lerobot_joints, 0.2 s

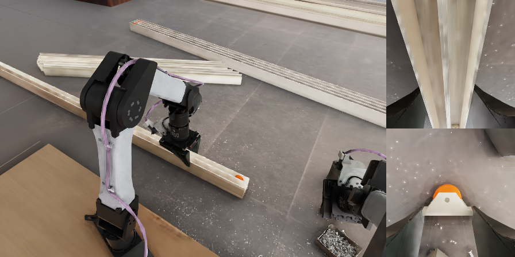R joints 14 127 85 -13 -16 -21, 488 -74 19, 47 40 -79, 64 -77 0, 49. L joints 23 105 64 -50 0 -84, 296 318 43, -1 -1 -100, 96 29 -1, 41. Camera -39 -89 662, 48 56 -68, 76 -65 0
{"right_j1.pos": 14.1, "right_j2.pos": 127.2, "right_j3.pos": 84.8, "right_j4.pos": -12.6, "right_j5.pos": -15.9, "right_j6.pos": -20.7, "right_grip.pos": 57, "left_j1.pos": 23.4, "left_j2.pos": 105.2, "left_j3.pos": 64.1, "left_j4.pos": -49.7, "left_j5.pos": 0.3, "left_j6.pos": -84.0, "left_grip.pos": 47}

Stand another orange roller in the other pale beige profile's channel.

{"right_j1.pos": 20.6, "right_j2.pos": 120.6, "right_j3.pos": 79.0, "right_j4.pos": -10.6, "right_j5.pos": -8.0, "right_j6.pos": -9.4, "right_grip.pos": 9, "left_j1.pos": 23.4, "left_j2.pos": 105.4, "left_j3.pos": 63.6, "left_j4.pos": -49.1, "left_j5.pos": 0.1, "left_j6.pos": -83.5, "left_grip.pos": 0}
